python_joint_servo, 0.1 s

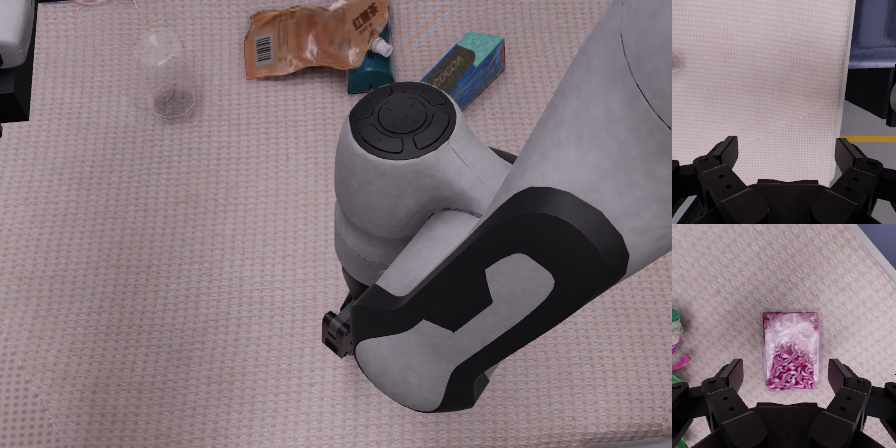R joints -1 8 31 -158 -16 165 139, 319 -34 48, 0 0 -100, -67 75 0, 75. L joints 0 -41 0 -153 0 113 46, 334 255 322, 2 0 -100, -100 1 -2, 85. Camera 5 44 815, 48 -6 -87, -11 -99 0
right.servo_j([-0.016, 0.148, 0.545, -2.758, -0.282, 2.876, 2.422])
right.gripper.move(0.075)
left.servo_j([0.009, -0.722, 0.001, -2.671, 0.007, 1.972, 0.801])
left.gripper.move(0.085)

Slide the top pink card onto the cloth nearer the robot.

right.servo_j([-0.003, 0.157, 0.528, -2.756, -0.303, 2.881, 2.439])
